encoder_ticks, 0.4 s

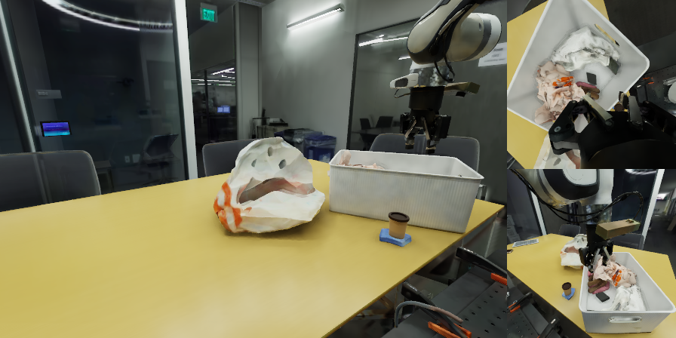R joints -11 -13 -11 -145 -8 132 -90, 402 -178 212, -1 -4 -100, -96 28 0, 64. Camera 2 560 341, 86 -45 -25, -46 -89 -1
1918,1897,1920,398,1955,3554,1020,64

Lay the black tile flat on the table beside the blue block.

1919,2041,1893,439,2027,3654,935,64
